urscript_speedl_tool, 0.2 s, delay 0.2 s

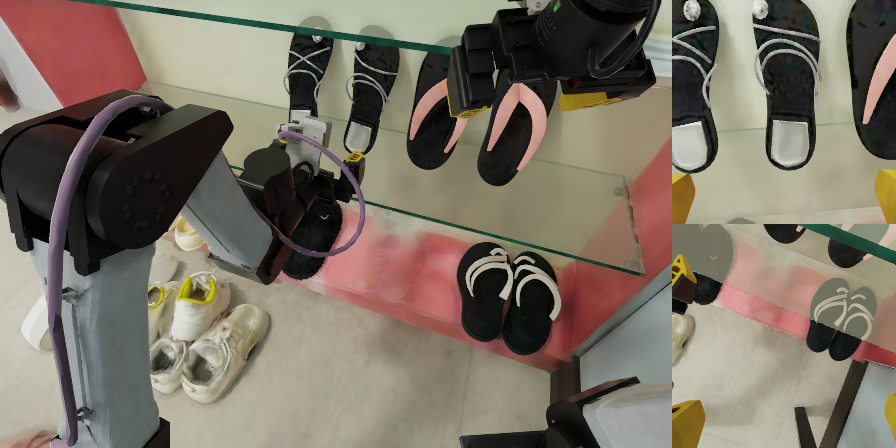R 175 207 329, 0 90 45, 100 -3 4, 94. L -27 392 497, 40 2 92, 92 3 -40, 93. Camera 887, -2 76 65, 100 3 0

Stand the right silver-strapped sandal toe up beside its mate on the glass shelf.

speedl(in_tool([0.000, 0.000, 0.000, 0.00, 0.00, 0.00]), a=5) # right
rq_move(0) # right
speedl(in_tool([0.001, -0.006, 0.002, 0.04, 0.00, 0.03]), a=5) # left
rq_move(0) # left
